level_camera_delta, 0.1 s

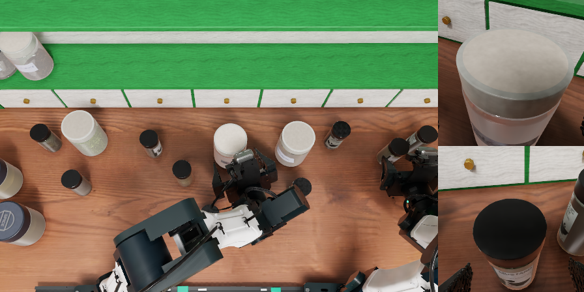R 434 842 284, -2 44 90, 100 0 2, 71. L 39 823 279, -29 31 91, 94 -7 32, 102. Camera 906, 0 93 36, 100 0 0

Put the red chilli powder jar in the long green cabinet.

R498508512499499501501 L492508515496505510501
